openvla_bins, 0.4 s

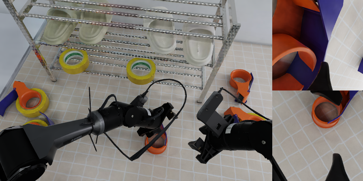R 172 131 580, -34 22 91, 65 -65 40, 48. L 102 109 717, 63 22 75, 65 -68 -34, 68. Camera 768, 0 -55 -84

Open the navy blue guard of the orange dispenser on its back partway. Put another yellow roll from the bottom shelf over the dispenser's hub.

80 129 191 133 147 84 125 77 65 159 152 103 58 177
